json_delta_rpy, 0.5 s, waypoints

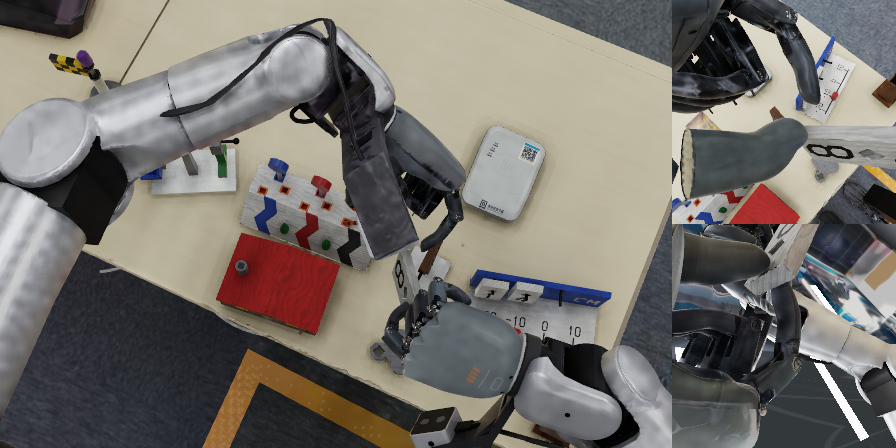R 326 7 350, 68 52 -52, -57 82 8, 3, tips -22 156 33, -9 159 82, -19 121 31, -40 123 35, -59 115 34. L 381 36 359, -68 -15 -72, -45 85 26, 18, tips 45 -121 83, 40 -147 118, 16 -111 61, -1 -116 67, -23 -112 66. Camera 140 -5 1228, 25 13 -96, 47 -88 0

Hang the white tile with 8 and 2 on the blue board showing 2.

{"right": {"position": {"x": 8.0, "y": -14.4, "z": -16.1}, "rotation": {"roll": 0.1, "pitch": 4.4, "yaw": -6.0}, "grip": 0.00, "thumb": {"thumb_x": -0.6, "thumb_y": 0.0, "thumb_z": 0.0}, "index": {"index_x": -0.1, "index_y": 0.6, "index_z": 0.2}, "ring": {"ring_x": 0.0, "ring_y": 0.0, "ring_z": -0.1}}, "left": {"position": {"x": 2.4, "y": -1.0, "z": 4.6}, "rotation": {"roll": -0.1, "pitch": -0.3, "yaw": 0.0}, "grip": 0.27, "thumb": {"thumb_x": 0.0, "thumb_y": 0.0, "thumb_z": -0.2}, "index": {"index_x": 0.0, "index_y": 0.3, "index_z": -0.1}}}
